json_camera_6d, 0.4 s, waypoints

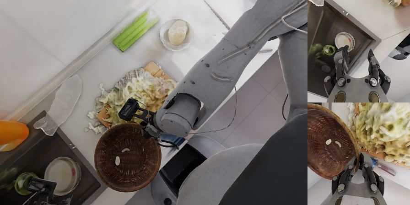R -33 98 712, -44 28 85, 45 -75 48, 8. L -320 321 683, 9 -23 97, 98 19 -4, 54. Camera 1064, 0 -20 -98
{"right": {"position": [-0.033, 0.098, 0.712], "rotation": [-0.777, -0.597, -0.202, 0.451, -0.751, 0.482], "gripper": 0.008}, "left": {"position": [-0.320, 0.321, 0.683], "rotation": [0.173, -0.956, -0.239, 0.981, 0.188, -0.043], "gripper": 0.054}}

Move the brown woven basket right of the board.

{"right": {"position": [0.099, -0.015, 0.730], "rotation": [-0.696, -0.691, -0.194, 0.556, -0.690, 0.464], "gripper": 0.000}, "left": {"position": [-0.320, 0.321, 0.683], "rotation": [0.173, -0.956, -0.238, 0.981, 0.188, -0.042], "gripper": 0.054}}
